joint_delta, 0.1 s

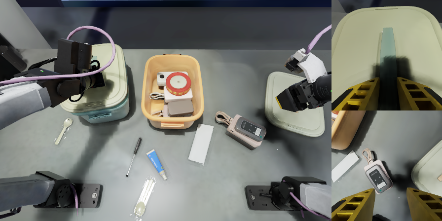R joints 0 67 72 -73 -11 -26, 243 -309 240, 38 19 -91, 47 -89 1, 43. L joints -18 79 52 -19 -24 -21, 376 287 173, 73 18 -65, 22 -97 -2, 24. Camera -8 23 608, 49 1 -87, 1 -100 0

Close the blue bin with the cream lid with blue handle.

R504501500501497501501 L494502486510507497476
